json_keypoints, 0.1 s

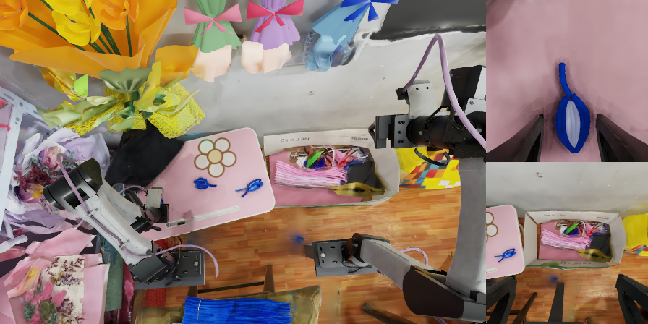R 281 -318 492, 46 0 -89, 2 -100 0, 90. L 194 364 20, 32 -2 -95, -5 -100 0, 46. Camera 59 36 1029, 29 -1 -96, -6 -100 -1
{"right": {"points": [225.9, -318.3, 598.8, 279.5, -262.9, 491.7, 281.6, -372.5, 492.2]}, "left": {"points": [156.1, 366.9, 133.9, 192.3, 331.2, 20.3, 195.9, 397.4, 19.9]}}

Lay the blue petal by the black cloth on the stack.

{"right": {"points": [225.9, -318.2, 598.8, 279.4, -262.9, 491.7, 281.5, -372.5, 492.2]}, "left": {"points": [154.6, 364.7, 128.9, 190.0, 328.4, 15.1, 194.4, 395.0, 14.8]}}
